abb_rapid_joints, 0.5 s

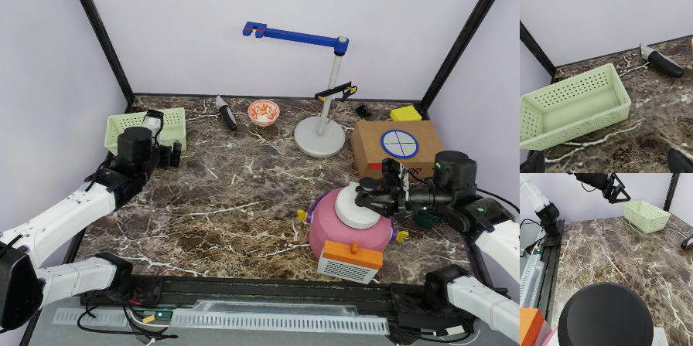R joints 24 45 36 -21 -55 -24, 172 -185 241, 18 94 -29, 98 -20 -5, 26. L joints -21 62 38 -4 -22 3, 349 331 202, 90 4 -43, -5 -98 -21, 91. Camera -198 36 863, 56 2 -83, 4 -100 0
T_ROB_R: MoveAbsJ [24.1,45.4,36.1,-20.8,-54.7,-23.5], vmax, fine, tool0;
T_ROB_R: g_MoveTo 26.2;
T_ROB_L: MoveAbsJ [-20.8,61.8,38.3,-4.0,-21.6,2.8], vmax, fine, tool0;
T_ROB_L: g_MoveTo 91.2;

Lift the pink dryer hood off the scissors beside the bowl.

T_ROB_R: MoveAbsJ [29.6,49.3,48.1,-28.0,-47.5,-19.8], vmax, fine, tool0;
T_ROB_R: g_MoveTo 0.0;
